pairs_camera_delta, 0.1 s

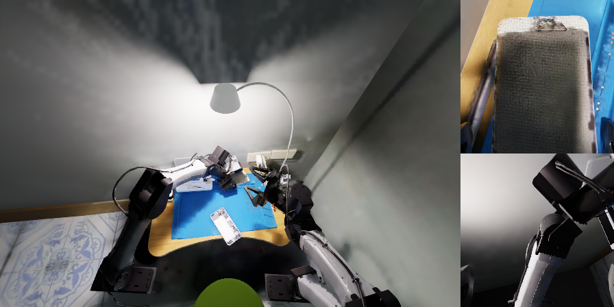R 73 92 684, -75 -49 44, -14 77 62, 98. L 2 126 954, 48 36 80, 40 72 -57, 93. Camera 844, 3 -62 -78

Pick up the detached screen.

R: position x=+0 y=+0 z=+0 rotation rx=+0.1 ry=-0.1 rz=+0.1 grip=+1 | L: position x=-1 y=+3 z=+3 rotation rx=+0.1 ry=+0.0 rz=-0.1 grip=+1
